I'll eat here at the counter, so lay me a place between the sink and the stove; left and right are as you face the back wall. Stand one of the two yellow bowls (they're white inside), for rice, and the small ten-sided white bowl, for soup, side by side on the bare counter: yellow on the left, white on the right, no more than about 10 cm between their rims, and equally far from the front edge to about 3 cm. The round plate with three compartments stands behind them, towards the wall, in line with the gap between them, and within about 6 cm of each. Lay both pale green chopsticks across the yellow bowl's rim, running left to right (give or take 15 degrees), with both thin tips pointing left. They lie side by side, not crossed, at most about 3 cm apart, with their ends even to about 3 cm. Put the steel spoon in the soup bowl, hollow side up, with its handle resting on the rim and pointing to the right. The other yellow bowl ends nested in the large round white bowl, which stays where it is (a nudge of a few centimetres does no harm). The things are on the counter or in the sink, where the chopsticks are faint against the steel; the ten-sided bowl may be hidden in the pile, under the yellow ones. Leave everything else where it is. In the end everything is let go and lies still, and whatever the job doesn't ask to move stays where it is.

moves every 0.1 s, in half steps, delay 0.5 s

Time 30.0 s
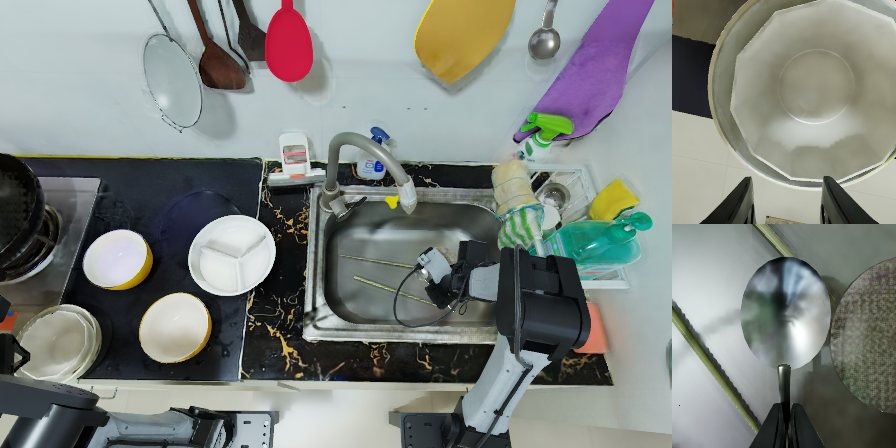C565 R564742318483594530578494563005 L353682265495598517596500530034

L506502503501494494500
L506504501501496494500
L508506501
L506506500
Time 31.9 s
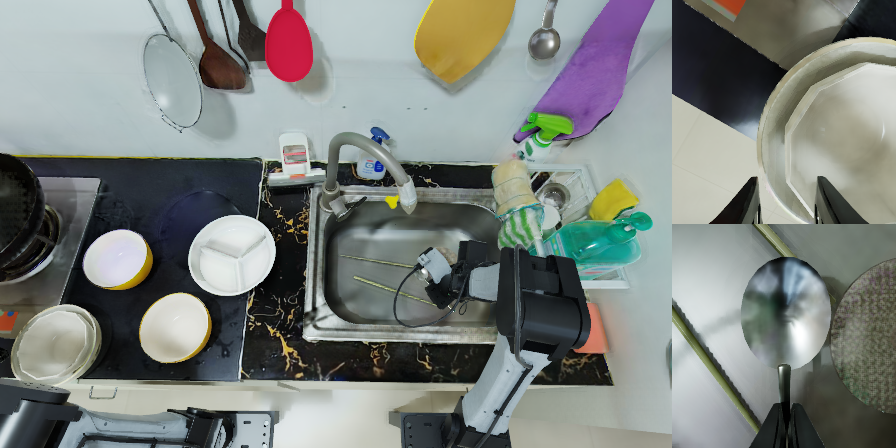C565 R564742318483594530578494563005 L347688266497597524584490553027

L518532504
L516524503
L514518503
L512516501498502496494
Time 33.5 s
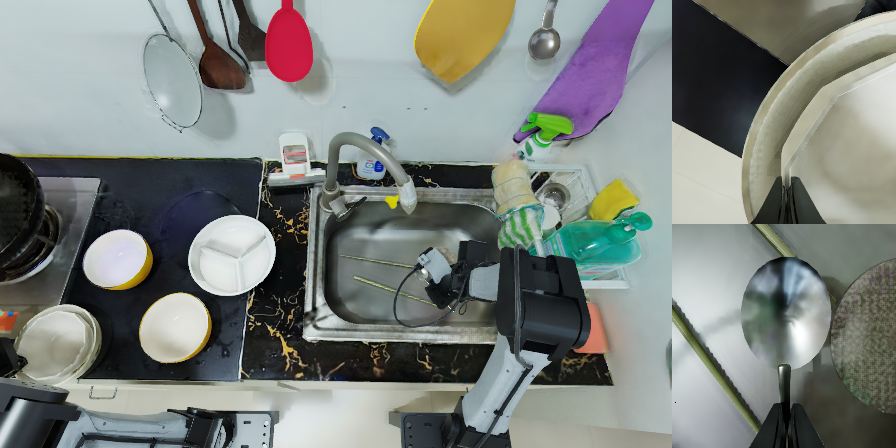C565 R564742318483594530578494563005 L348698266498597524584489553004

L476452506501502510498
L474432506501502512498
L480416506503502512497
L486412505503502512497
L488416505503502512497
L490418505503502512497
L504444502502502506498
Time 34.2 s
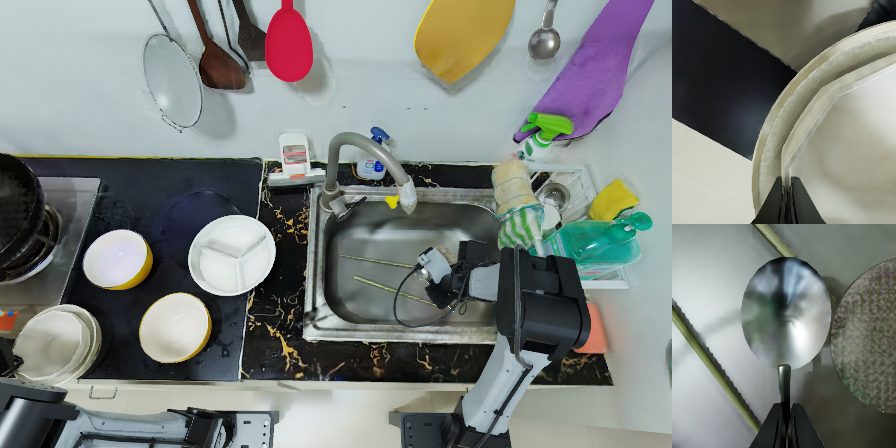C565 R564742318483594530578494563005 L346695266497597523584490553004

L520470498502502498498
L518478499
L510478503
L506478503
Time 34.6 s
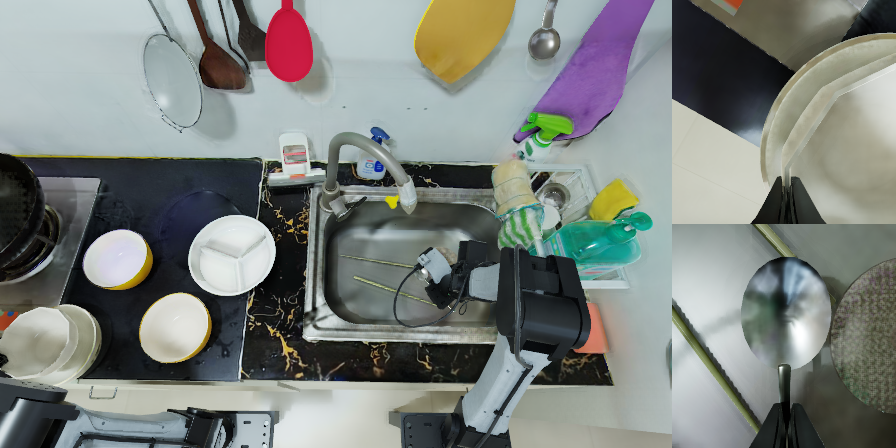C565 R564742318483594530578494563005 L345687266497597523584490553004

L506478503
L506478503
L506478503
L506478503
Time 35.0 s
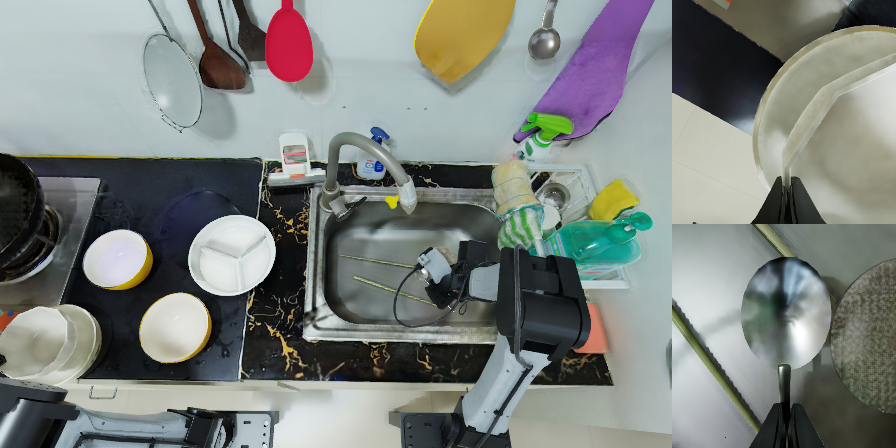C565 R564742318483594530578494563005 L347686266500597522584488553004

L504478504
L502478504
L502482504
L500490502
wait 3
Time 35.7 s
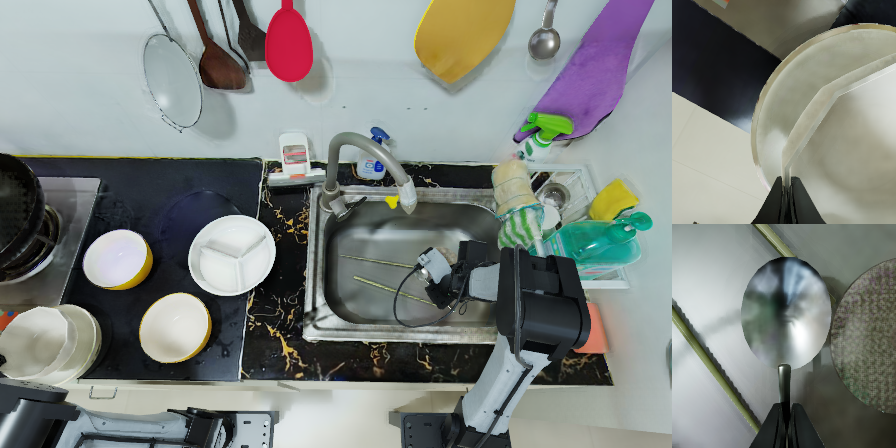C565 R564742318483594530578494563005 L348684266499597523584489552004

L512496501
L524490502
L556474503
L581462507500502498498
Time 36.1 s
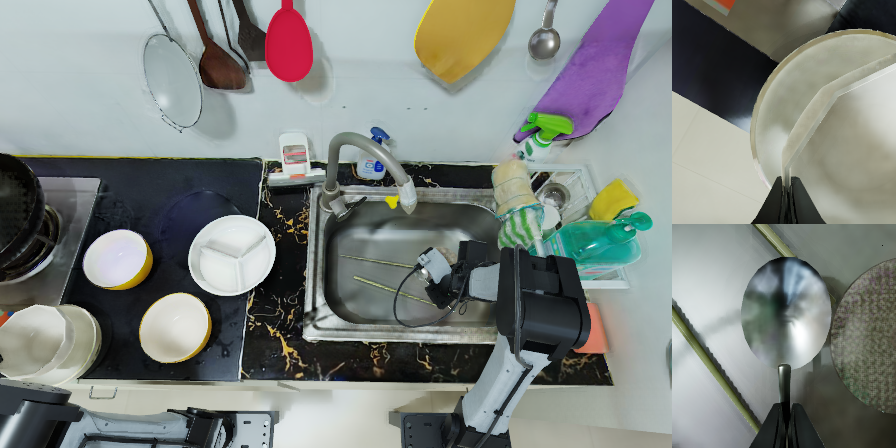C565 R564742318483594530578494563005 L348683266498597524585489552004

L612450515502504498498
L628446518502506498498
L642452518503506494498
L646460520503508494498
L648478522503510492498
L650490524503512492498
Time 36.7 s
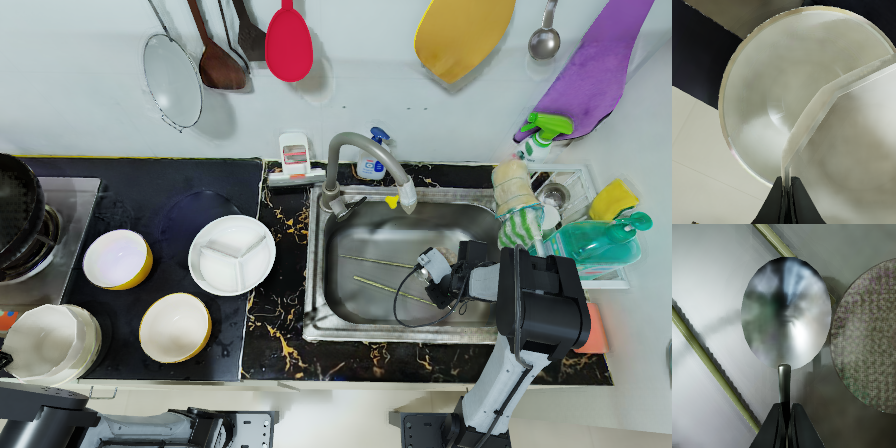C565 R564742318483594530578494563005 L360677266499597524586489550004

L651512526503516490498
L649526526501520490498
L647544526501522488498
L645554526499522490498
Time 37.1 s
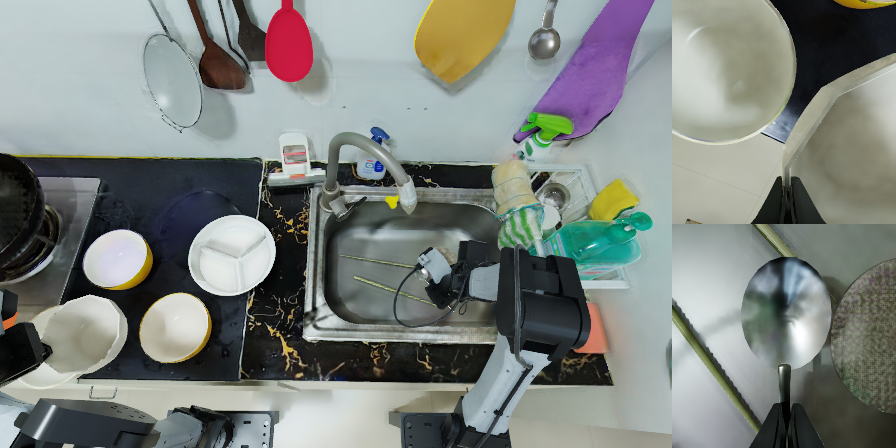C565 R564742318483594530578494563005 L386667269501597526590488542004

L643562526497522492498
L637566529496518496498
L623574526490512503498
L608582521485504509498
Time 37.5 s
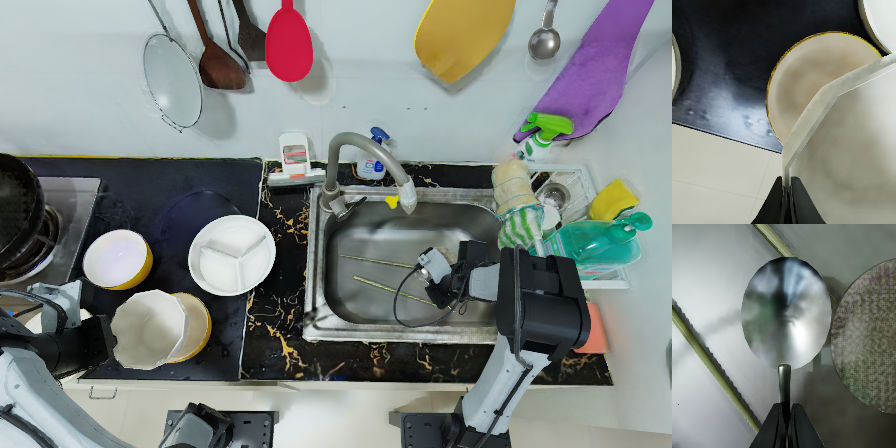C565 R564742318483594530578494563005 L409667273506596528595486528004

L569592512483494511498
L537598507485484511498
L504594502487480511498
L492586499489484509498
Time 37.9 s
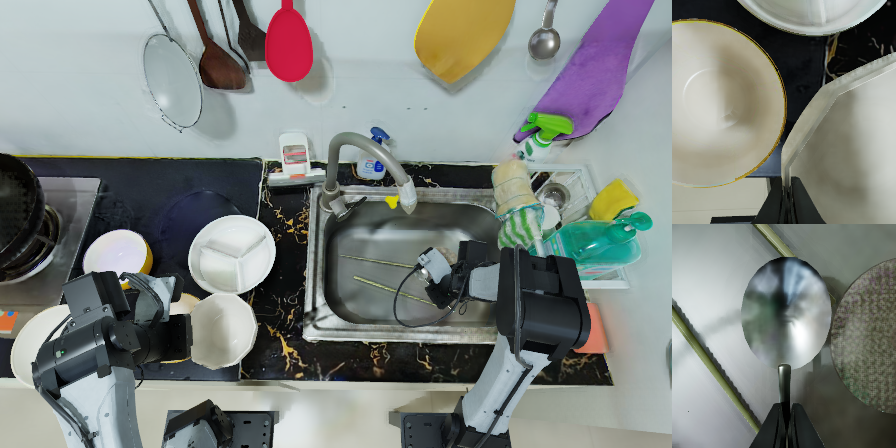C565 R564742318483594530578494563005 L440677278515595528599485499004

L488572497491486509498
L488562497491490507498
L490548497491492507498
L490540499493494507498
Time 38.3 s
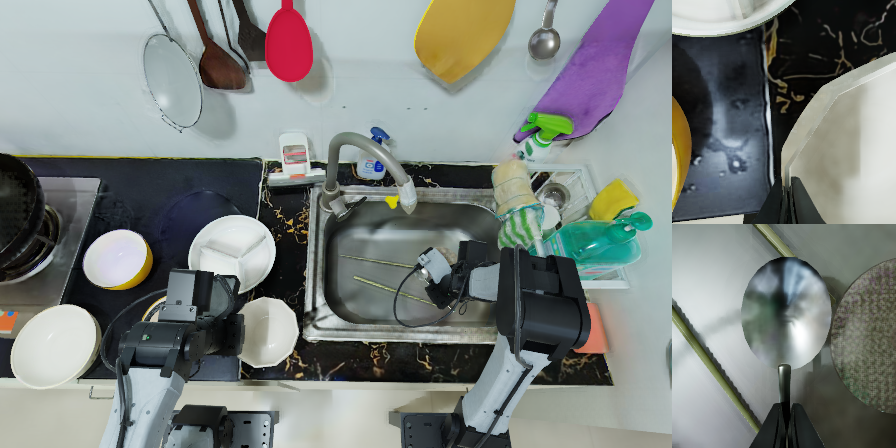C565 R564742318483594530578494563005 L451691280514596524599487495004

L490528499495494506498
L490522499493494507498
L490522495493496507498
L490522495493496507498
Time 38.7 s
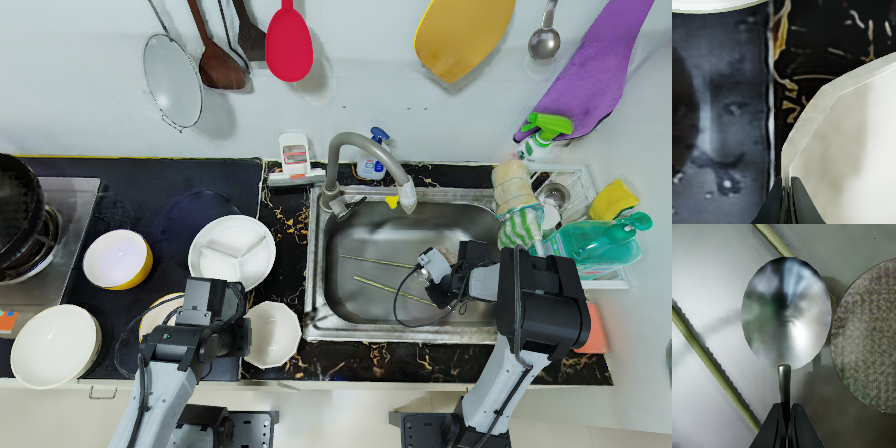C565 R564742318483594530578494563005 L451700280512597523599488499004

L490522495493496507540
L490522495493496507540
L489520493493496507523
L492510497495496506500
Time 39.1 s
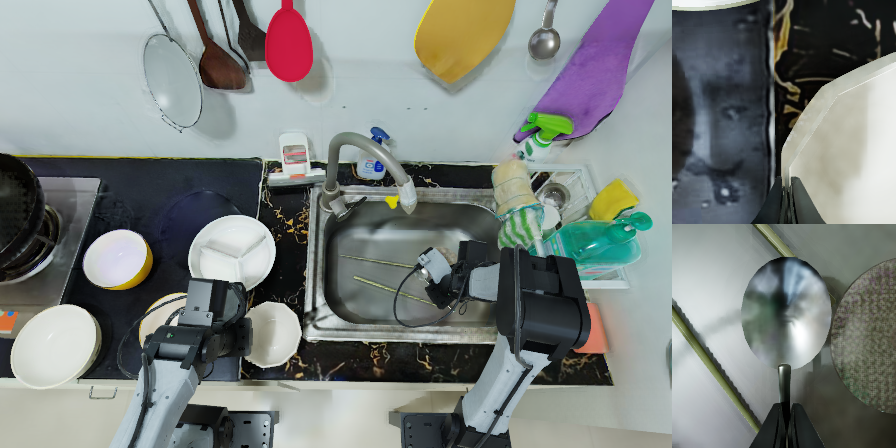C565 R564742318483594530578494563005 L451700280512596524599488499004

L494504499
hold
hold
hold
hold
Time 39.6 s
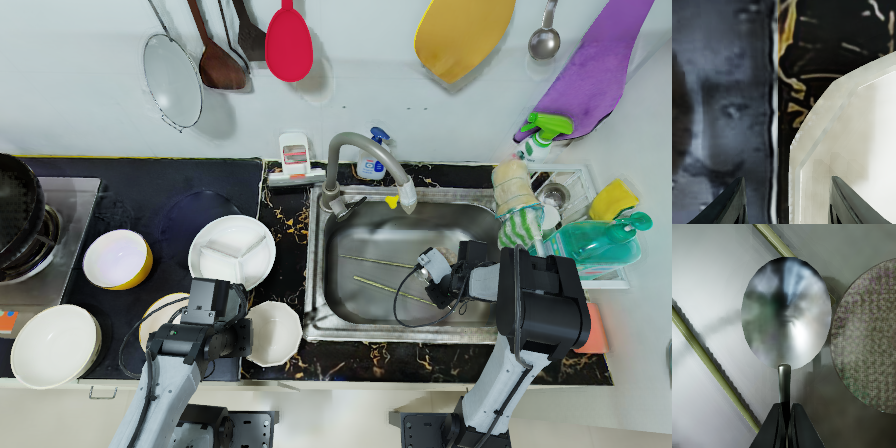C565 R564742318483594530578494563005 L450703280511597521599489501042

hold
R494490497500496500496 L501476514506502498500
R487478493500494498496 L500454528512500497500
R473448486500488498496 L501430532514500497500
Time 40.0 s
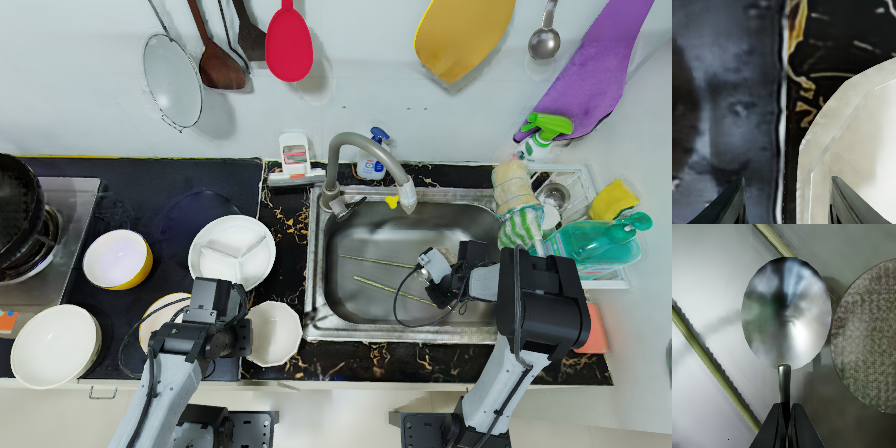C565 R564742318483594530578494563005 L450703280509597520600491502042

R456426482500482498496 L499414532516502499500
R440400475504476498496 L496408520512502499500
R429386472504472498496 L491404511510502499500
R419380467504470496496 L467406517506508503500
R415382467505470494496 L444412525503516508500
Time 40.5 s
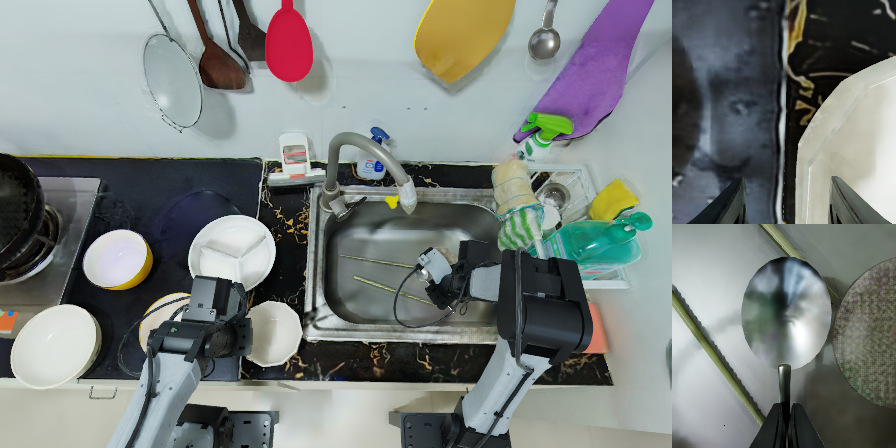C565 R563738316482594528577495564005 L450700281509597521600491502042

R411384469505472490496 L407446546497532514500
R410382477507474487496 L383480560492546519500
R402384484509478483496 L367494567490558521500
R398388484510480481496 L360490576492566523500
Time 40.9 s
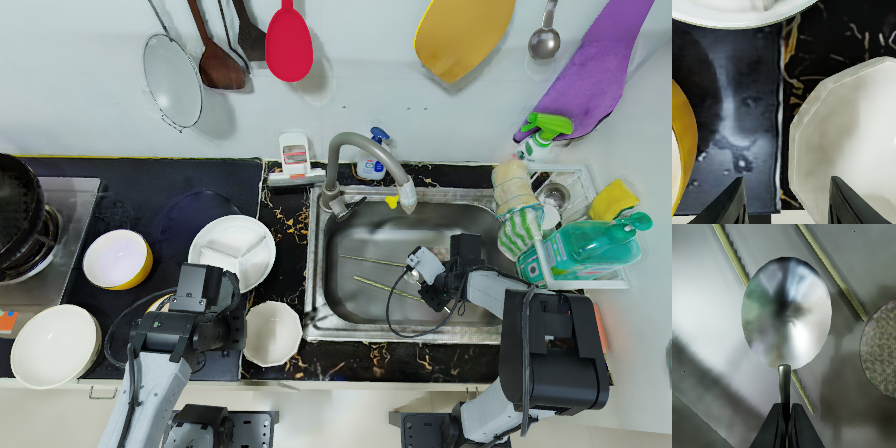C565 R551719310479595524566496575005 L448687281508598521600491503042

R392398481508484477496 L356482582494570525500
R388404479506486475496 L354482580494568525500
R382416480506488471496 L369484571494562523500
R376432478504488470496 L383484560494554521500
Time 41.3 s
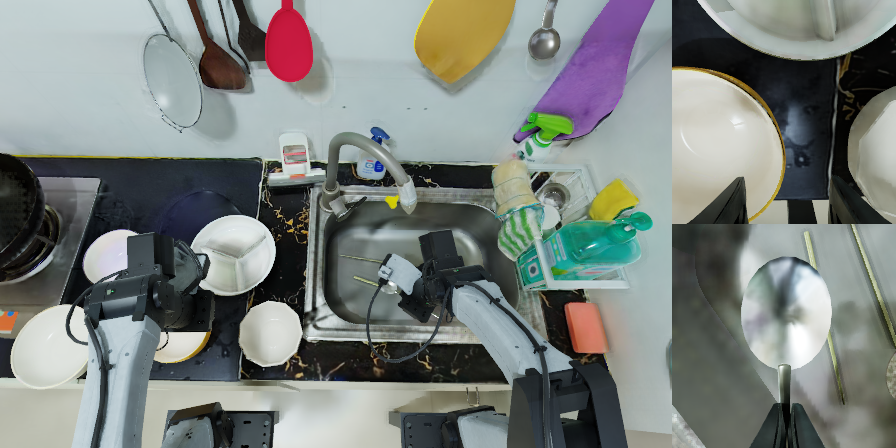C565 R534700301479596517548495588005 L430683288504599512600497493042

R369450475503488466496 L415486543495542516500
R363458475503486466496 L436486529497532512500
R358484478501482466496 L463488515499520506500
R356506480499478468496 L477488508500512504500
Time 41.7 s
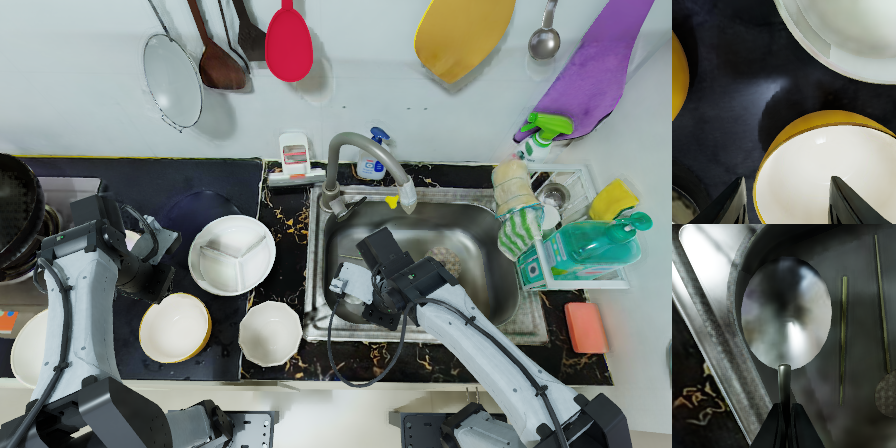C565 R514683292488598513529491595005 L407682301497600507594505466042

R381540488498480472496 L484490503500506502500
R403562496498480478496 L486490503
R440558505499486484496 L488492503
R459548509501490490496 L488492503
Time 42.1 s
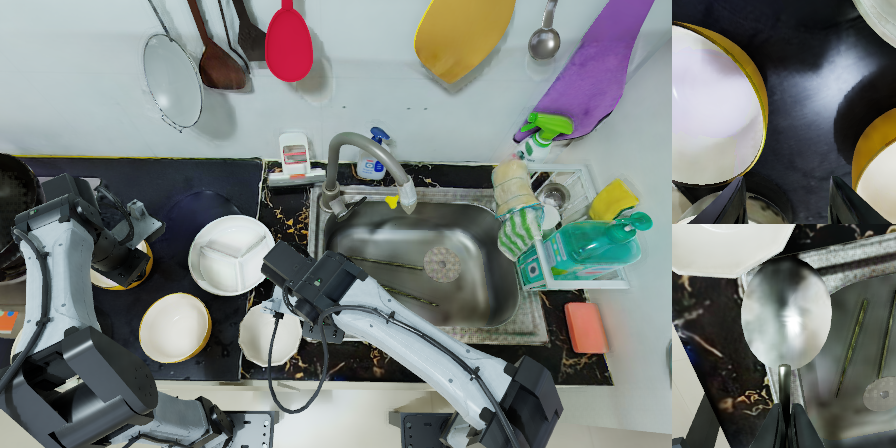C565 R492675284505600507512492599005 L397682307491599505586510450042

R479528510503492494496 L492494503
R487516507504494496496 L496496502
R489510507504496496496
R489510509504496496496
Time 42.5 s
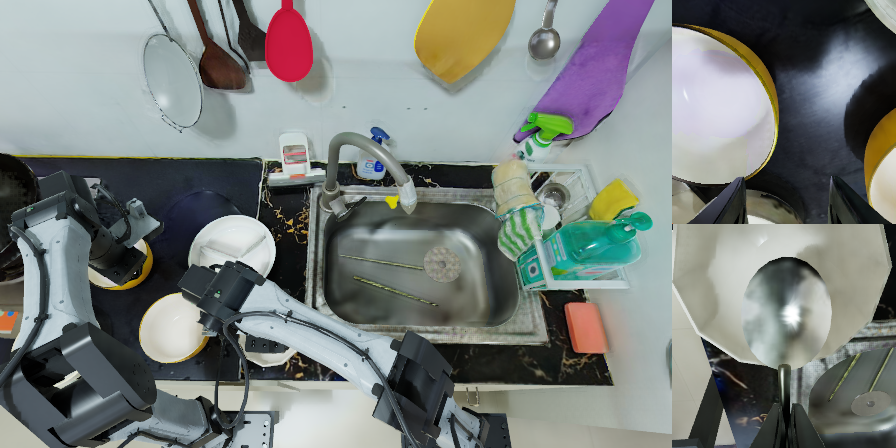C565 R475682280518598504500496600005 L396681307491599505585511448042

R491512507504496496496
R493514507504496496496
R495512506504496496496
R496506504
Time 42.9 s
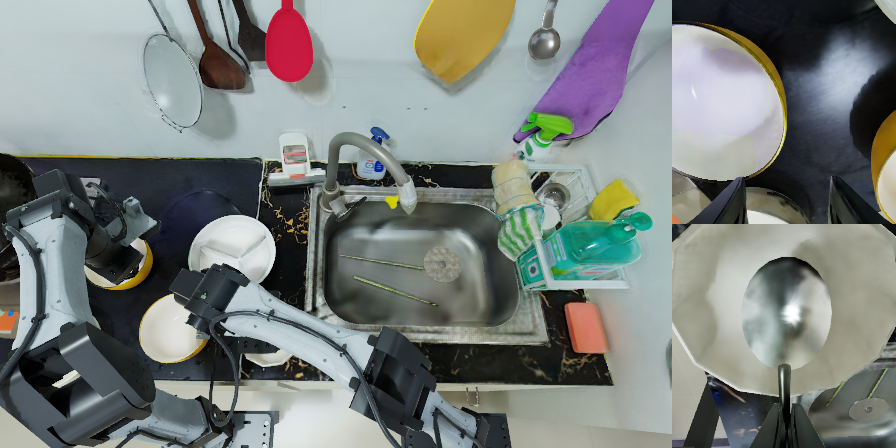C565 R473684281519598503498497600005 L395680308490599505585511448042

R496502504
hold
hold
hold
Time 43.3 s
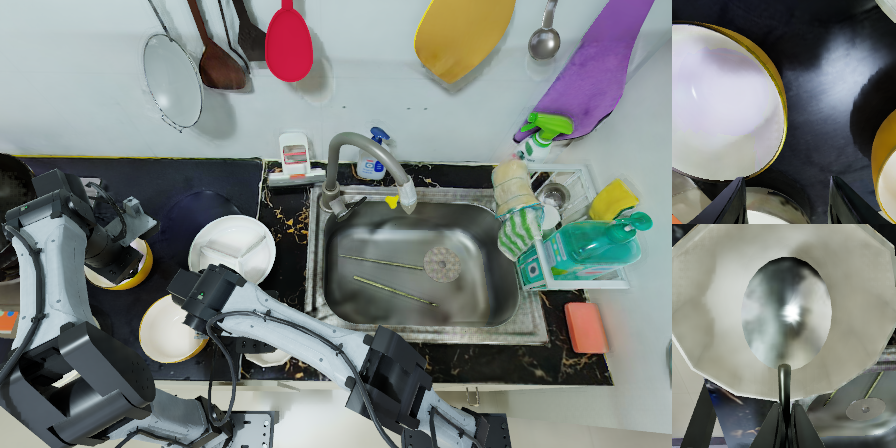C565 R473685281520598504497496600005 L395680307490599505585511448042

hold
R502508500 L498510502
R502514500 L496522504
R510528497 L497548506
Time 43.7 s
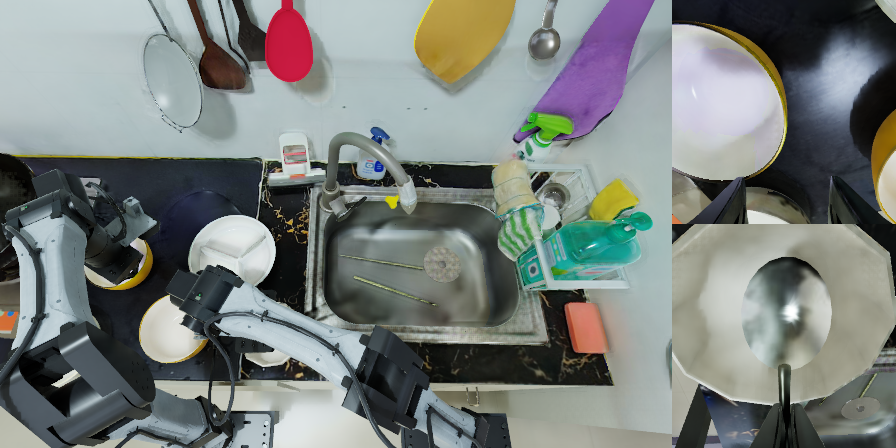C565 R472685282521598506496495600005 L395680307490599505585511448042

R518544495 L495574508
R526548494 L500590496496500496500
R526542496 L503592490494502495500
R522528496 L505572488494502497500
R518518499 L505556488494502497500
R514506501 L507536487494502497500
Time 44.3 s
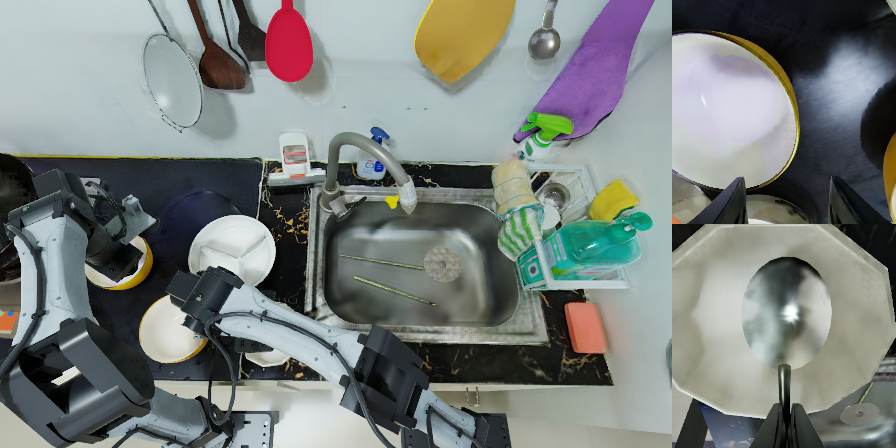C565 R472690282520598506496495600005 L393684311489599508584514448042

R514500501 L507526487
R512494501 L507520487496502498492
R512492501 L507518487496502498492
R512492499 L507518487496500498491
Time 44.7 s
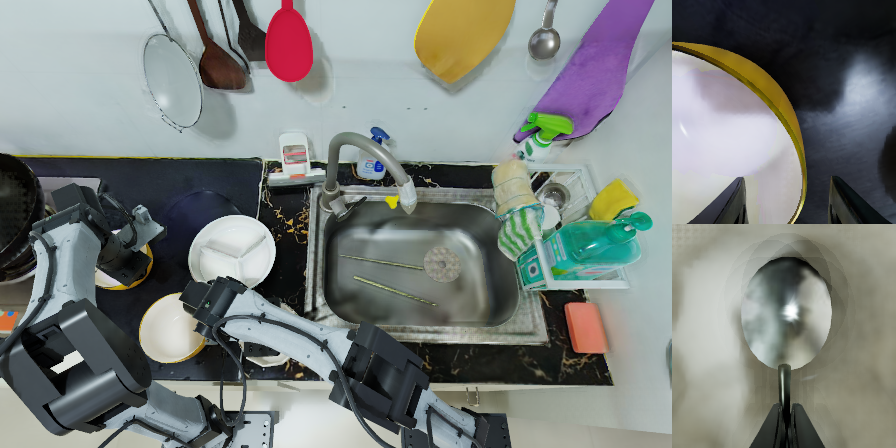C565 R474698281522597505495496600005 L392695311490599507585513448042

R512492499 L507518487496500498494
R512492501 L505514490498500498492
R512492501 L503508494498500500495
R510492499500502502520 L502504498500500500474
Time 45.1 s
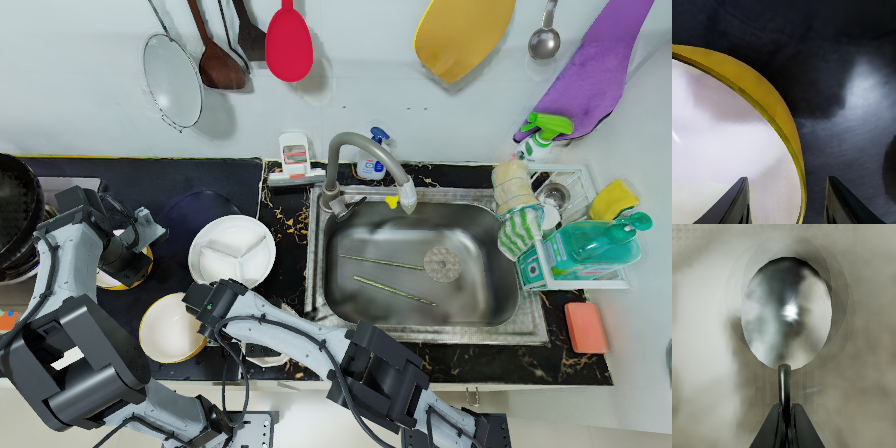C565 R474699281522597505495496600005 L392696311490599507585512448035

R506492500500502502520 L500500500500500500475
R502492502500502502514 L502500500500500500494
R500494502 L502500498500500500495
R500496502 L502500498500500500495
